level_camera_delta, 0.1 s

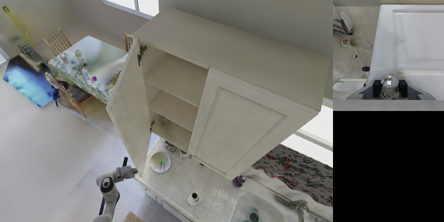R -213 1325 362, 96 0 26, 0 -100 0, 32. Camera 1843, 0 83 55, 100 0 0

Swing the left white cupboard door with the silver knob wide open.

R463498514500507500494
